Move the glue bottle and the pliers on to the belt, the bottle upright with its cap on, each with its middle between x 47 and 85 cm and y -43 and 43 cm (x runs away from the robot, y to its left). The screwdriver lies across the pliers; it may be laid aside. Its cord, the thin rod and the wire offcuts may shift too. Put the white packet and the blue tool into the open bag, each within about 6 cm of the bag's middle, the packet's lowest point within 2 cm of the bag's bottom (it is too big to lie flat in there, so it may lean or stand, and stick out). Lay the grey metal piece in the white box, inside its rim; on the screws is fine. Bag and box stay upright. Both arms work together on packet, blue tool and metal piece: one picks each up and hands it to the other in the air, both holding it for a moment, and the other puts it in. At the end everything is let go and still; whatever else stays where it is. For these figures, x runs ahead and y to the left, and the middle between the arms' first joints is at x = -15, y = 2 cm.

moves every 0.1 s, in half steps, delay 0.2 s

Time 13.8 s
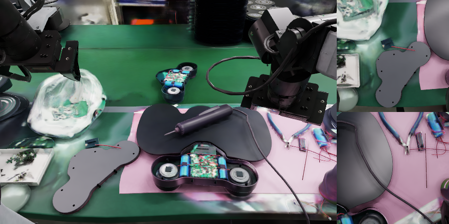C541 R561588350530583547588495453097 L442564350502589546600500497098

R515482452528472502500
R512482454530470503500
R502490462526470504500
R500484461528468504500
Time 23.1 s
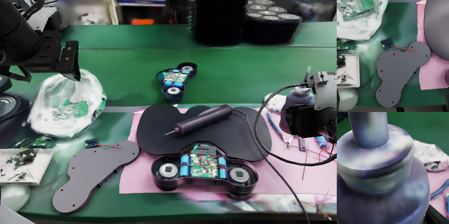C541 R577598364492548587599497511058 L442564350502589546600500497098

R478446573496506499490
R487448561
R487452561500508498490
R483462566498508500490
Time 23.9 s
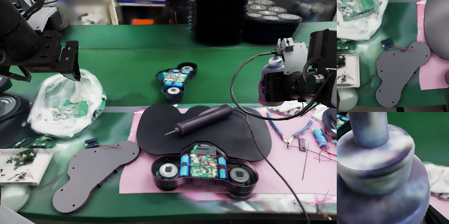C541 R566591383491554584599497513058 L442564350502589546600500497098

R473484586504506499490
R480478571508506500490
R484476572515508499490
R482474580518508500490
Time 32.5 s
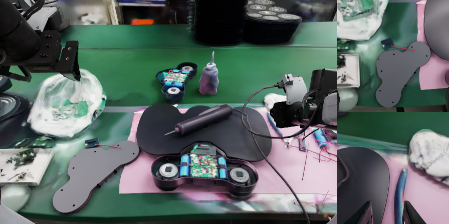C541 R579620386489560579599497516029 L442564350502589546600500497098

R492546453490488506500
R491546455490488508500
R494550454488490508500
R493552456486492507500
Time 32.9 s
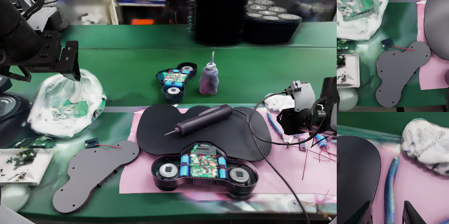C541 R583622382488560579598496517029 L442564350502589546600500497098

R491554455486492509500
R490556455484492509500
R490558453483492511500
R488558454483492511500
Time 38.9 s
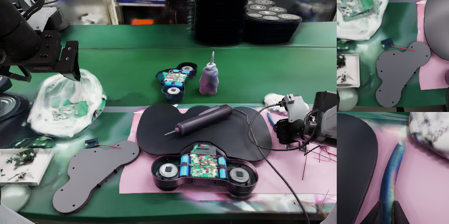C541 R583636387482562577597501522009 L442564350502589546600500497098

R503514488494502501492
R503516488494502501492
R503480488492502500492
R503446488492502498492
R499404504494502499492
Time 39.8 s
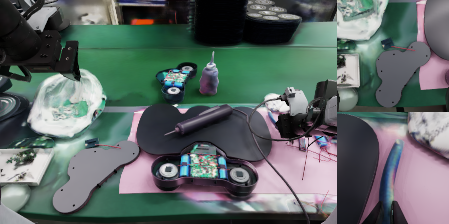C541 R582630387483569571598503521008 L442564350502589546600500497098

R472410570508498502492
R471418586510498500492
R470432592510496500492
R471460586508498502492
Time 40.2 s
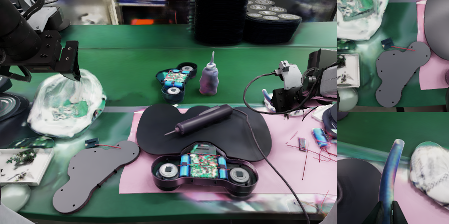C541 R578617399482568571597501523008 L442564350502589546600500497098

R473472586508498502492
R472474590510498502492
R481466569512498503492
R480464571516498502492
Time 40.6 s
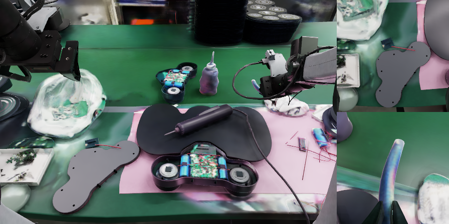C541 R573617411481569570597502525008 L442564350502589546600500497098

R479468575516498502492
R475472595518498502492
R478468573516498502492
R477470569514498501492
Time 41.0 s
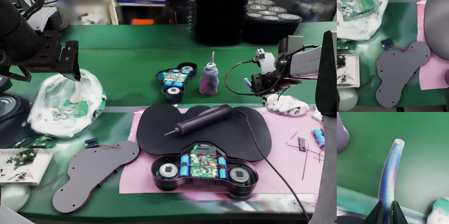C541 R570621421480570569596502526008 L442564350502589546600500497098

R477470575514498501492
R479468584518498502492
R475478585516496502492
R472486580514496503492
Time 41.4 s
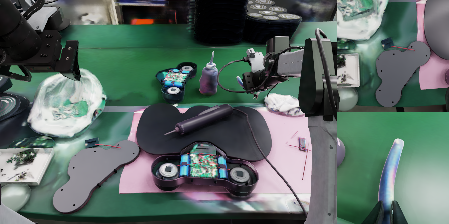C541 R566626431479569569596502528008 L442564350502589546600500497098

R479474567514498503492
R481474559514498503492
R484472554514498503492
R489464551516498502492
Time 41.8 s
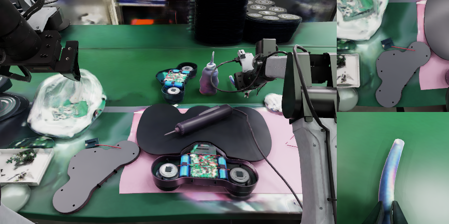C541 R562632441478569569596502529008 L442564350502589546600500497098

R489472539514498503492
R490478526512498503492
R492476527514500503492
R492478525514500503492
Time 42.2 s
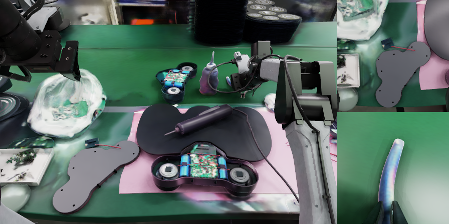C541 R561635445477569569595502530008 L442564350502589546600500497098

R493482523514498503492
R493488523514498503492
R493494521514498503492
R493498521512498503492
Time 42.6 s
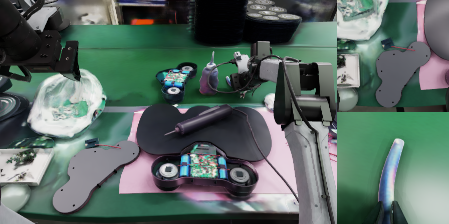C541 R561635446477569569596502529008 L442564350502589546600500497098

R492502519512498503492
R493502515510498502492
R493500515510498502492
R493500513508498502492
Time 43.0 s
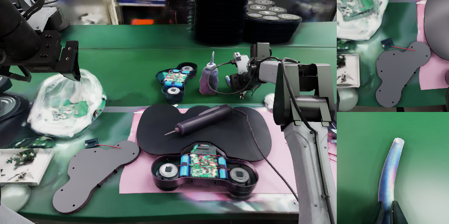C541 R561636447477567570596501530008 L442564350502589546600500497098

R494498511508498502492
R492498510508498502492
R492498510508498502492
R494498509505498503492
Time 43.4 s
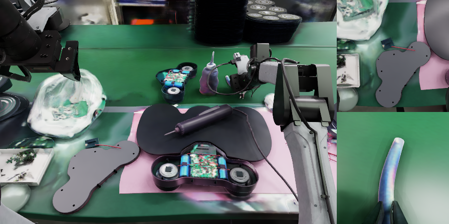C541 R561636448477567571596501530008 L442564350502589546600500497098

R495496505
R495496505
R495496503
R495496503
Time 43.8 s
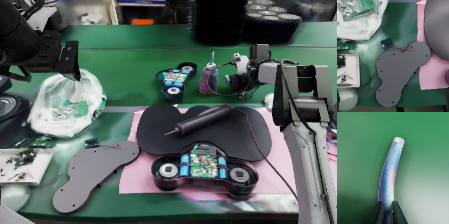C541 R561637448477566572596501530008 L442564350502589546600500497098

R496496501
R496496501
R498496500502500500524
R498494500502500500524
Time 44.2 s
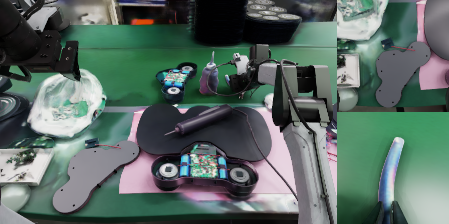C541 R561637449477565572596501529008 L442564350502589546600500497098

R498494498502500500519
R499494496
R499458496
R499422494
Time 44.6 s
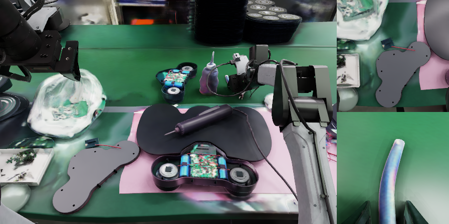C541 R560637449477564573596500529031 L442564350502589546600500497098

R502380490
R503338488498502500500
R506342493
R507358495506502499500
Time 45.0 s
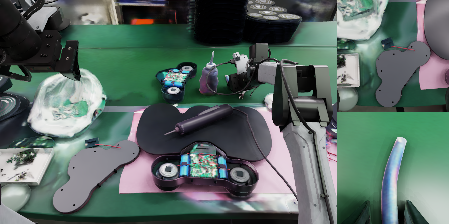C541 R560636448477567571596502530032 L442564350502589546600500497098

R514380472504506499500
R525392452500510498500
R536396430498516498500
R549390425501520496500
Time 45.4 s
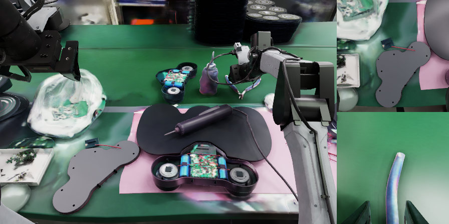C541 R560628447477568569596503529032 L442564350502589546600500497098

R555392426505524495500
R565396430508526493500
R568404443510526494500
R570408444510528494500
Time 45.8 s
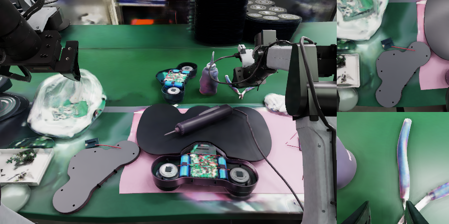C541 R561625432479575563597507524032 L442564350502589546600500497098

R569410439508528493500
R569412429506528493500
R558412449510522492500
R559420445508522492500
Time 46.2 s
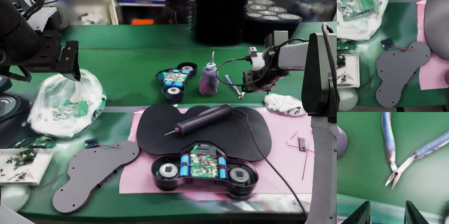C541 R567622421485578561599507514032 L442564350502589546600500497098

R559432437506524491500
R562442422502526492500
R558438441506524491500
R560440444506524491500
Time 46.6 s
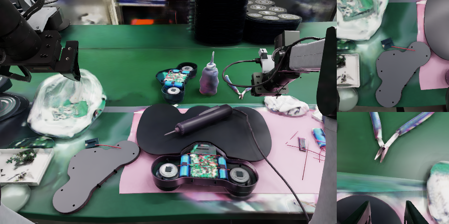C541 R572620411491580559600507506032 L442564350502589546600500497098

R559452435504524491500
R560464421502524492500
R555458438504522491500
R555458445506522491500
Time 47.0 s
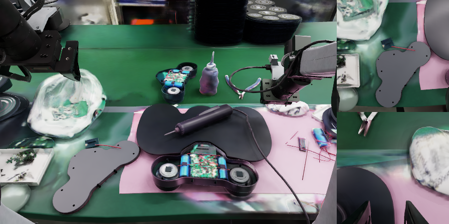C541 R577621400496583555600507497032 L442564350502589546600500497098

R556460443506522489500
R559472427504524491500
R556466443506522491500
R555468445506522489500
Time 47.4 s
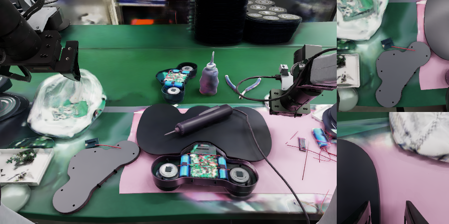C541 R582624389500586551599506489032 L442564350502589546600500497098

R552468448506520489500
R551472444505520489500
R550470450505518489500
R542464468506514489500
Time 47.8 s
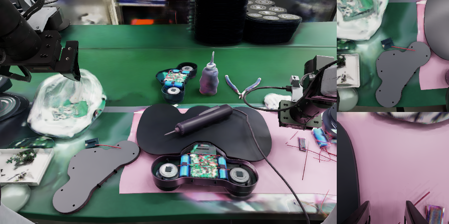C541 R586628379504588547598505482032 L442564350502589546600500497098

R537464473508514490500
R534464477508512490500
R535466473506512489500
R536464477506512489500
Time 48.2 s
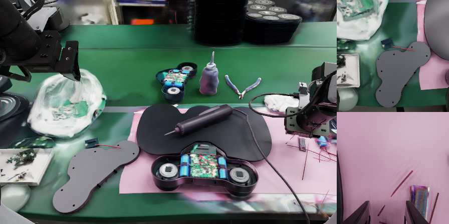C541 R589629374507589545597504477032 L442564350502589546600500497098

R535462481508512490500
R533464481508510490500
R531464480508510490500
R531464480506510489500
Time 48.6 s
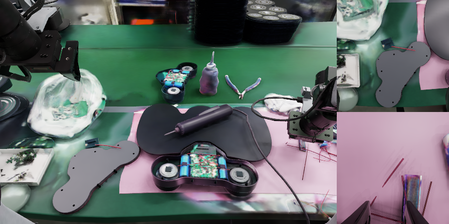C541 R591631370508590544597504474032 L442564350502589546600500497098

R530460486508510490500
R526458492508508490500
R526458493508508490500
R524460493508508490500
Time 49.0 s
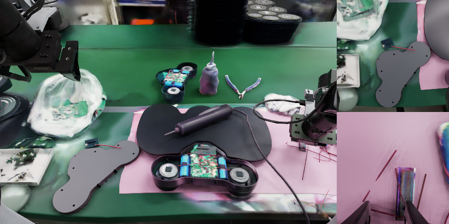C541 R592631369508590543596504473032 L442564350502589546600500497098

R524460493508508490500
R524460493508508490500
R521462497508506490500
R513476499506504493500
R505492497
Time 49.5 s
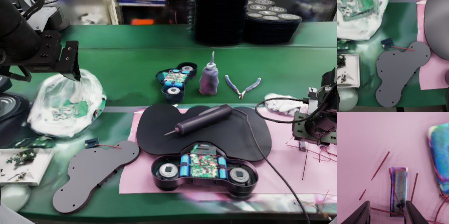C541 R594628368512588545596502471032 L442564350502589546600500497098

R501502496
hold
hold
hold
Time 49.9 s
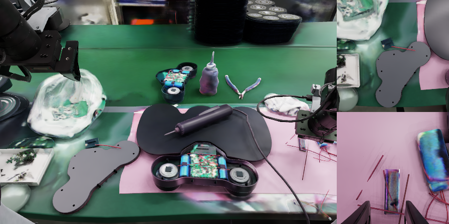C541 R595626368514587546595500470032 L442564350502589546600500497098

hold
R505514515
R508526526500502500500
R510530531
R510538531
R509532533
R509524535502502498500
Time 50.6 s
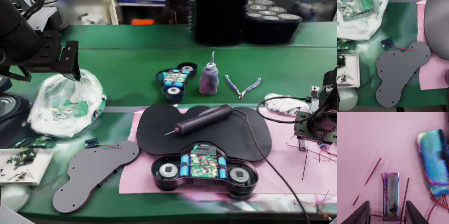C541 R596629369515588546595500469032 L442564350502589546600500497098

R507518532
R506516530
R506516528
R505520526
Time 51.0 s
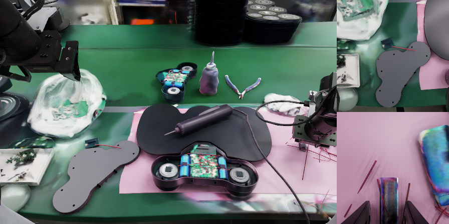C541 R596633370515588545595500467032 L442564350502589546600500497098

R505522524
R503522521
R502518519
R500514516
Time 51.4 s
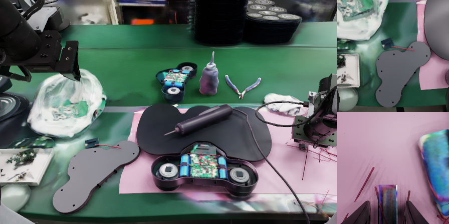C541 R597635371516587546594500467032 L442564350502589546600500497098

R498512516
R499512514
R499514512
R499514512
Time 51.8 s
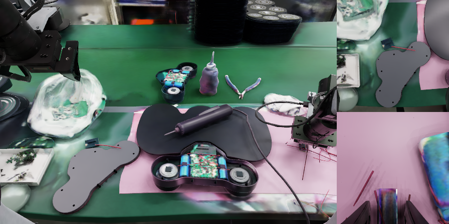C541 R597635372516587546594500467032 L442564350502589546600500497098

R499510512
R500508508
R498508508
R497508505
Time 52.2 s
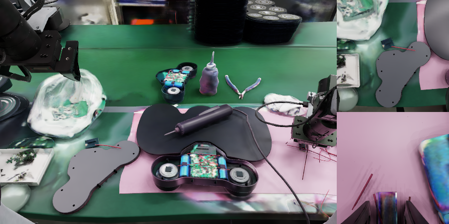C541 R598636373516587546594500467032 L442564350502589546600500497098

R496508501
R496508499
R494508499
R494506501500498502492
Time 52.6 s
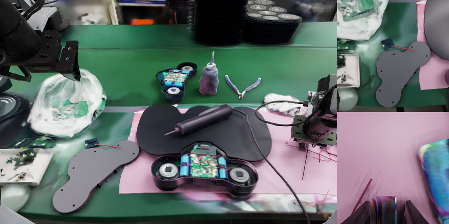C541 R598636374517587546594500467032 L442564350502589546600500497098

R492504500498498502492
R489504502499498504495
R487504501
R485504501499496506500
R485504501
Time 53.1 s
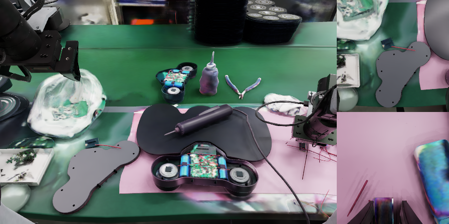C541 R599636374519587546594498466024 L442564350502589546600500497098

R485504501
R486504499
R486504497
R491504496
R495502495
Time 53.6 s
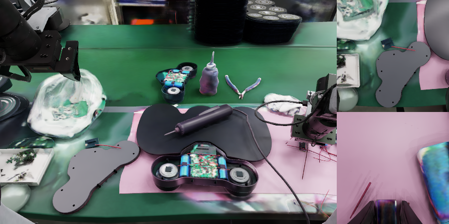C541 R598636374518587546594499466024 L442564350502589546600500497098

R495502493
R497502493
R499502494
R500502492
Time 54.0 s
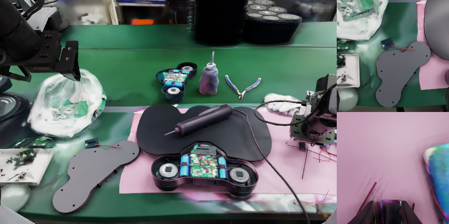C541 R597636375516587547595500467024 L442564350502589546600500497098

R499502494
R499502494
R499502494
R499502494
R499502494
R499502494
R499500496
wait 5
R501500496
hold
R501502496
R501502496
R497502485
R493504474
R495504476
R493504476
R496504481
R495504478
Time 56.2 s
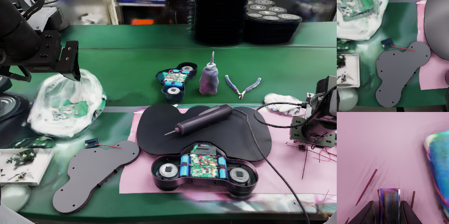C541 R596636372516588546595500467024 L442564350502589546600500497098

R497504485
R497504485
R497504485
R496504481
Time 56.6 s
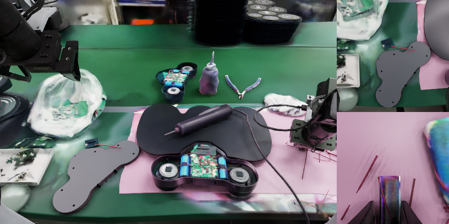C541 R595636369515588546595500467024 L442564350502589546600500497098

R496504483
R496506489
R499504494
R500504498
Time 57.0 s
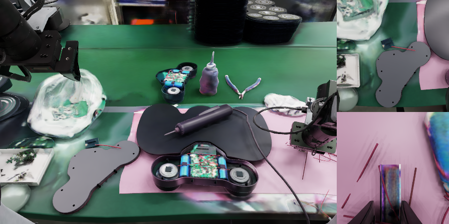C541 R594636367515588546595500467024 L442564350502589546600500497098

R501506496
R500506498
R500504498
R499506496
R499506496
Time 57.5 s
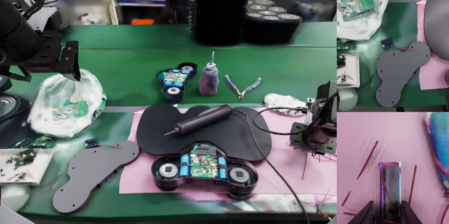C541 R594636366515588546595500467024 L442564350502589546600500497098

R500506498
R500506498
R500506498
R499506496498500500476 L511504505498498498500
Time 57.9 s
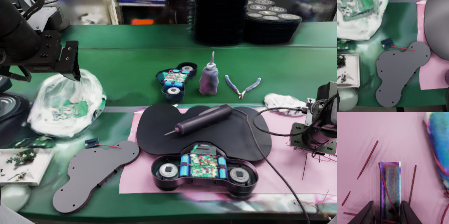C541 R594636366516587547595500467024 L442564350502589546600500497098

R499506496498500500476 L520508511499496494500
R501506496498500500484 L533514518498494489500
R501506496498500500484 L538520523497492487500
R501506496498500500484 L543528530497488485500
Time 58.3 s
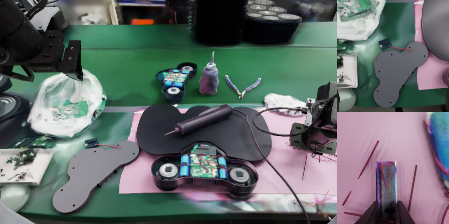C541 R594636366516587547595501468016 L444564351503589546600498497098

R501506496 L546532535496486483500
R501476496 L546530535498486483466
R501446496 L545526537498486483466
R502434498 L536522531499488485482
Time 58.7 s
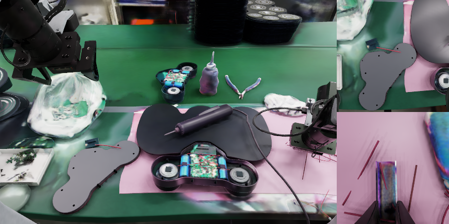C541 R594636366516587547595501468016 L451567353508589544600492500090

R494408511507496495490 L534522530499488485500
R485388530517490489490 L534522530499488485500
R481374541523488487490 L537522529499490485500
R462376551533480481490 L540524531498490483500
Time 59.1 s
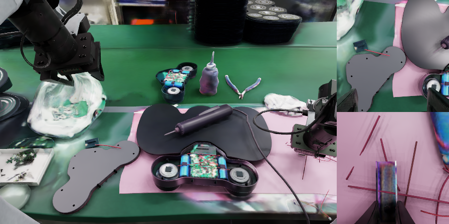C541 R592635361513591540595501468016 L456569356511589544599486504064

R448388552537474480490 L544526532498488483500
R451406546535476479490 L543524530498490483500
R450416540536476477490 L545524528498490483500
R449414544538476476490 L545524528498490483500
